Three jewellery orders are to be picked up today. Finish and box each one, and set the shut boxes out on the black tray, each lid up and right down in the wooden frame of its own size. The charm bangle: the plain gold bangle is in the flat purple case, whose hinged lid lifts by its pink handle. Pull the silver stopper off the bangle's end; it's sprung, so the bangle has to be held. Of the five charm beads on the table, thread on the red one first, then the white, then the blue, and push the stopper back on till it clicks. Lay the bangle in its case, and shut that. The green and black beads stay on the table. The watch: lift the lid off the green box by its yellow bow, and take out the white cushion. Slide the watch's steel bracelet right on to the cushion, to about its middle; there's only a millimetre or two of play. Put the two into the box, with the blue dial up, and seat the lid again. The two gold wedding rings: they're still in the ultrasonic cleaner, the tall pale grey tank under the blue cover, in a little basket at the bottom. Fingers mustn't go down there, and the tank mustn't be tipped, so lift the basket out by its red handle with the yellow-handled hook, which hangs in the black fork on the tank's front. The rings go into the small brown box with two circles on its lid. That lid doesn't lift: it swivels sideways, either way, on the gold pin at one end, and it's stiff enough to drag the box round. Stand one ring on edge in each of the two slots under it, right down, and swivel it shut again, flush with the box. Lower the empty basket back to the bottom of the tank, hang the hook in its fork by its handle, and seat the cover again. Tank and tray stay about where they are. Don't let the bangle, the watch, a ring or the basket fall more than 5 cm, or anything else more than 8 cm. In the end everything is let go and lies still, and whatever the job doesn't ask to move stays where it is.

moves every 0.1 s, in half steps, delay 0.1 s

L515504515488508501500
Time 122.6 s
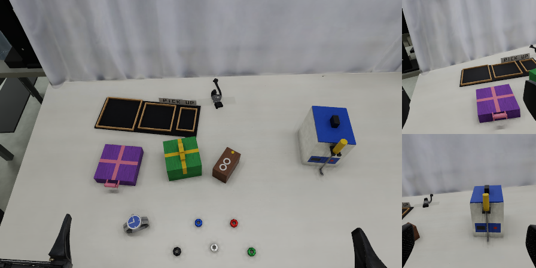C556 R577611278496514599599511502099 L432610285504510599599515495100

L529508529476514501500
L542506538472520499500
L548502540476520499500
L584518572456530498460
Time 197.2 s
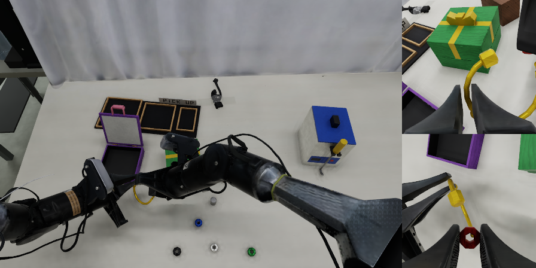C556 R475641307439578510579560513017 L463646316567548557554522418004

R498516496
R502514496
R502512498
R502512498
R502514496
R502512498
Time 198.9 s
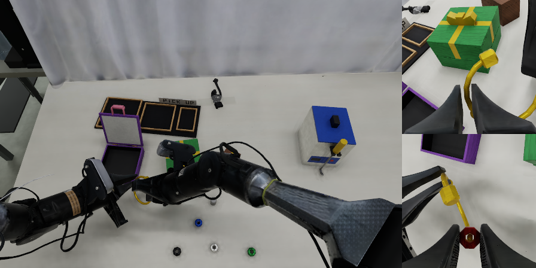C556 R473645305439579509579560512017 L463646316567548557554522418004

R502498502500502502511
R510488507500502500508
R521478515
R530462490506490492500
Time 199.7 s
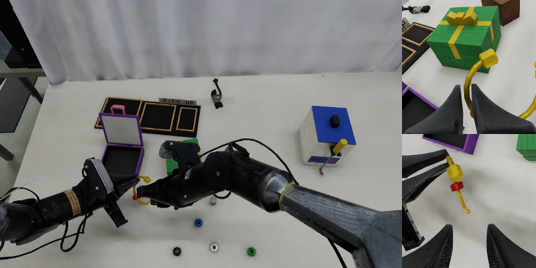C556 R483641298449585510583547529032 L463646316567548557554522418004

R608550424548460455500
R609550434548454461500
R609548438548450465500
R591538445543450476500
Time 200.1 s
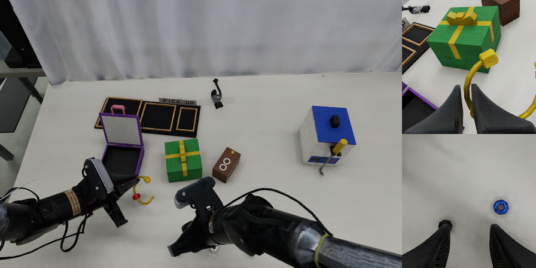C556 R499650286465592519582519554035 L463646316567548557554522418004

R572528452535454482500
R537510474522470493500
R512498491512484497500
R498492502506494502500
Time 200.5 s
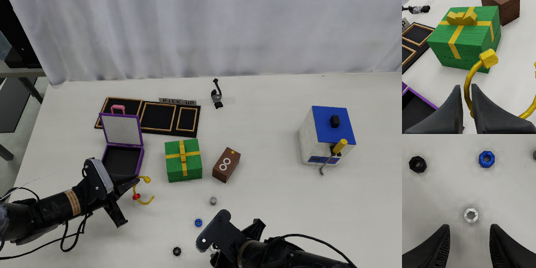C556 R511655278470592527567500574035 L463646316567548557554522418004

R496492502
R498492502
R498494502
R500496500
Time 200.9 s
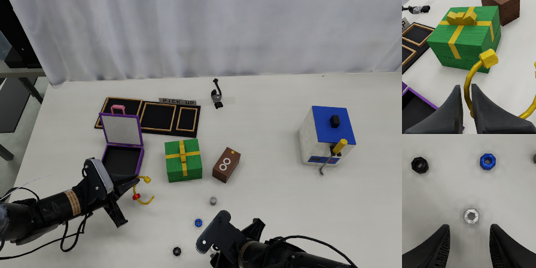C556 R511654278469591528566500575035 L463646316567548557554522418004

hold
hold
hold
hold
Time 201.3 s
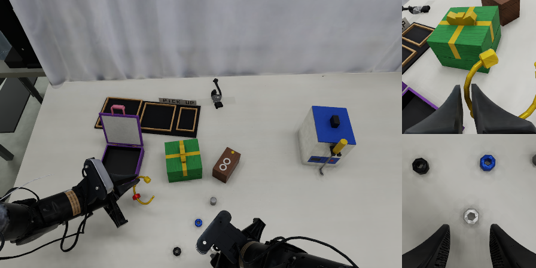C556 R511654278469591528566499575035 L463646316567548557554522418004

R492522508500504500500
R485542517500508500500
R481556521500508500500
R479556523
R481534517
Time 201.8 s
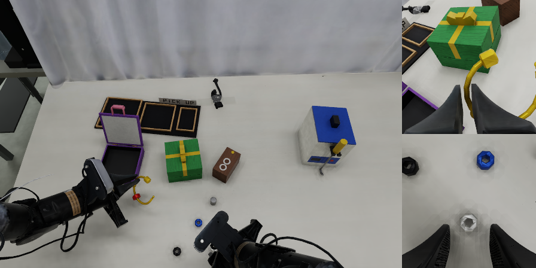C556 R510660280470591529569499573035 L463646316567548557554522418004

R487516513
R493504510
R494502508
R494502508
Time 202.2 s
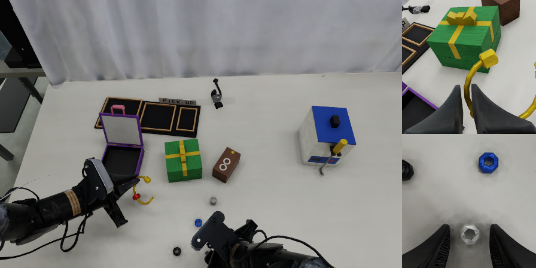C556 R508663281469590530569499573035 L463646316567548557554522418004

R496502508
R496502506
R498502504
hold
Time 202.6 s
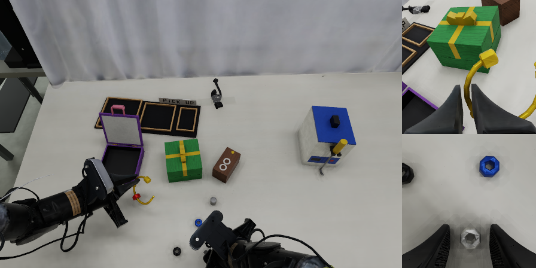C556 R508663282469590530569499573035 L463646316567548557554522418004

hold
R502500500500502500473
R502500500500502500473
R502500500500500500485
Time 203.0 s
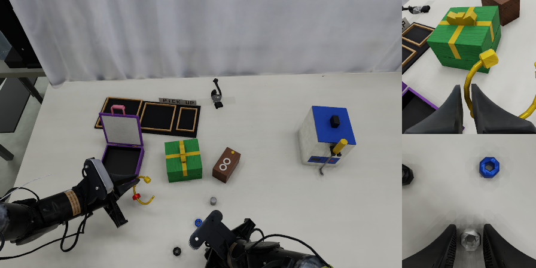C556 R508664282469590530569499572020 L463646316567548557554522418004

R502500500500500500492
R502500500500500500492
R502500500500500500492
R502488500
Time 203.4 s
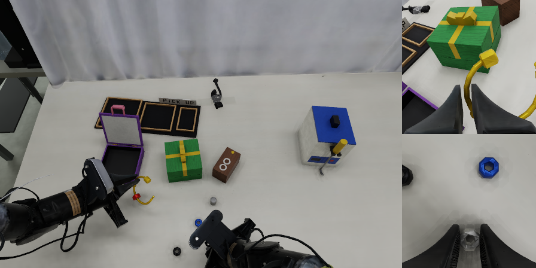C556 R508664282469590530569499572017 L463646316567548557554522418004

R500474500
R489454519490518505490
R474436539481538513490
R451426559467554524490
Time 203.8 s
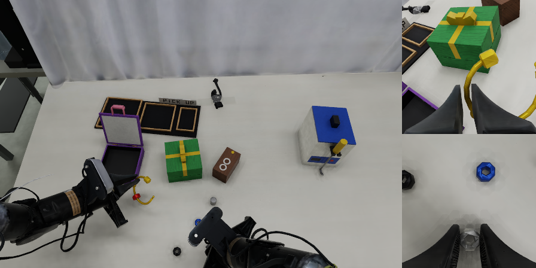C556 R506659285471591529574503567017 L463646316567548557554522418004

R437422565458560532490
R439428567458550534490
R445438563460538534490
R461454550469526528490
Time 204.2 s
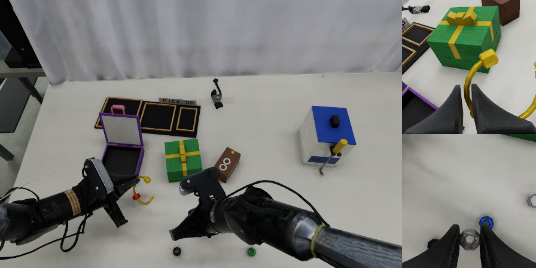C556 R496647297462590521588529538017 L463646316567548557554522418004

R470464538475520523490
R446458545472520531490
R419448560466522544490
R412462547470516542490
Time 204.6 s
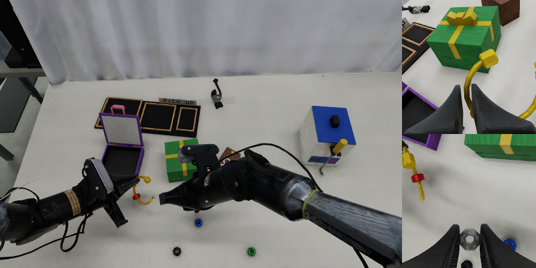C556 R490641304452586514587544523017 L463646316567548557554522418004

R421484526478510533490
R446506501487502517490
R465516490492500508490
R479508489
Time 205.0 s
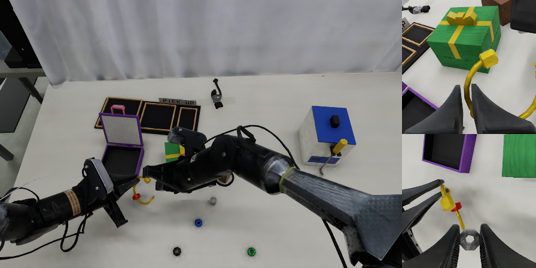C556 R479640309440579508580559511017 L463646316567548557554522418004

R486500491
R490496497
R492496498
R492496498
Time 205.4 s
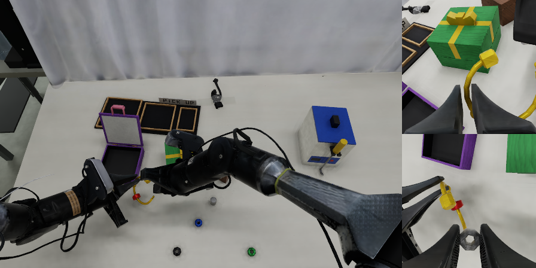C556 R478641308439579507579560510017 L463646316567548557554522418004

R492496496
R492496496
R494496498
hold
hold
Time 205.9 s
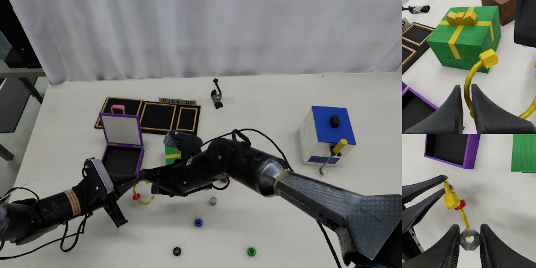C556 R477641308438578507579561511017 L463646316567548557554522418004

hold
R498502498
R496506496
R494510494
R492516492
R491520490
R491522490
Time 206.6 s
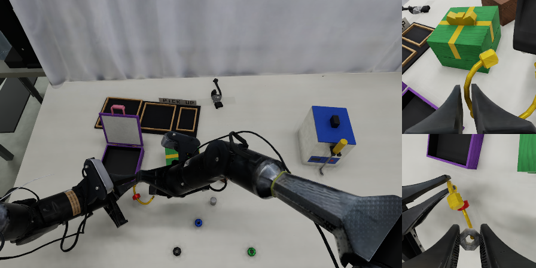C556 R475641308438578508578561511017 L463646316567548557554522418004

R496518492
R502512494
R504508496
R506508496
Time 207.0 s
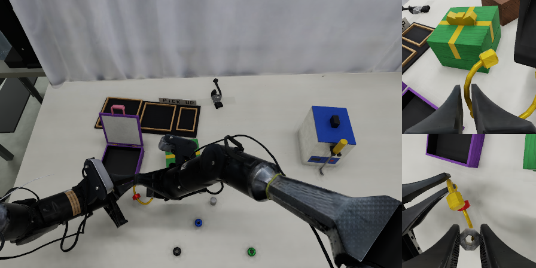C556 R474643307438578508578561511017 L463646316567548557554522418004

R506508496
R506508496
R504508496
R504506496
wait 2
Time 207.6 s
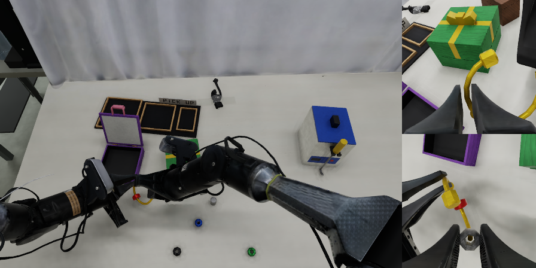C556 R474644307438578508579561511017 L463646316567548557554522418004

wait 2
R494508496
R488516493
R490516495
R494512496
R498504500500500500514
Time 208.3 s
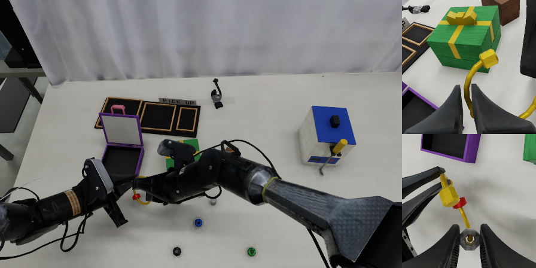C556 R473645306438578507579561511017 L463646316567548557554522418004

R500502502502500500512
R510490507500500500508
R521478513
R531472486509490484500
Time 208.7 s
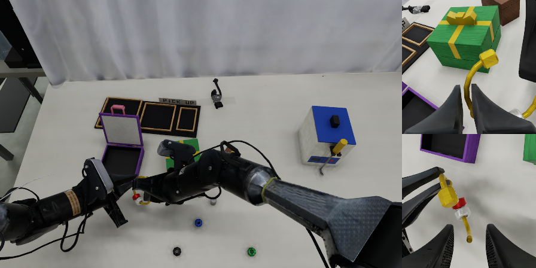C556 R473645306438578508579561511028 L463646316567548557554522418004

R538468460520478469500
R566496453538466454507
R586528450549458445507
R606554457557450445505
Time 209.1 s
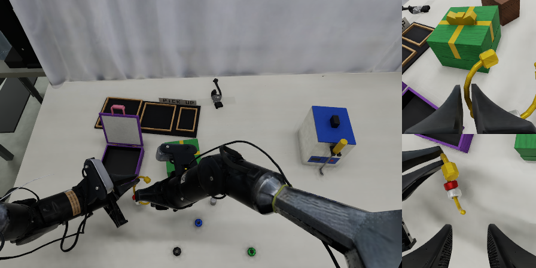C556 R480643301450586511585545528032 L463646316567548557554522418004

R612558466561446449500
R595546475554448461500
R573532480545452472500
R540512492527470487500
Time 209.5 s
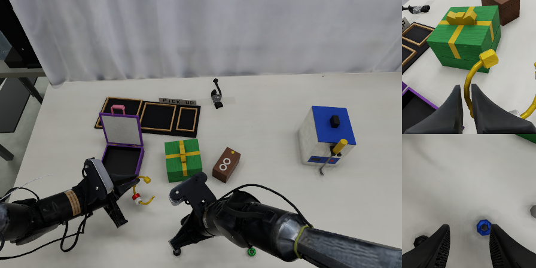C556 R499654293470592525579508561035 L463646316567548557554522418004

R514498501516484495500
R500490506508494502500
R496490504
R498492504
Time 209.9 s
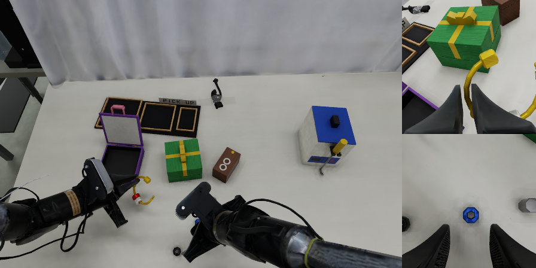C556 R502655292471591530572500569035 L463646316567548557554522418004

R498492504
R500494502
R500496502
hold
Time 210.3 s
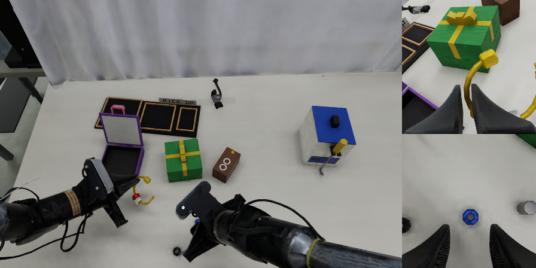C556 R502654293471591531572500570035 L463646316567548557554522418004

hold
hold
R494522508
R489542519
R485556523
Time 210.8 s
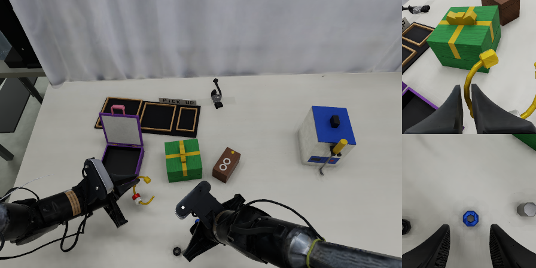C556 R501656293470590531572500570035 L463646316567548557554522418004

R483558523
R487536521
R491516516
R495504514
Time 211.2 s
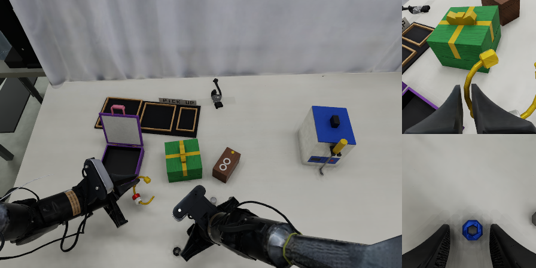C556 R500663294471591530571499570035 L463646316567548557554522418004

R497502512
R499502512
R499504510
R498502508
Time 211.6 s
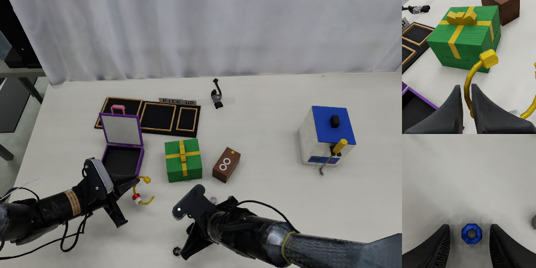C556 R499663295471591531571500570035 L463646316567548557554522418004

R498502504
hold
hold
hold
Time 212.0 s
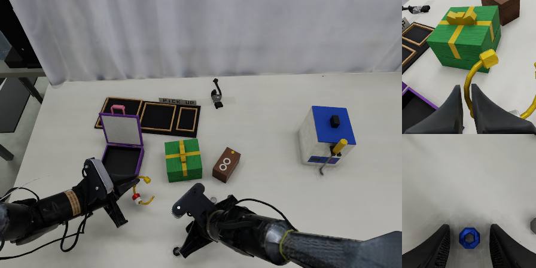C556 R499664296471591531572500570035 L463646316567548557554522418004

R500500500500500500473
R500500500500500500473
R500500500500500500485
R500500500500500500492
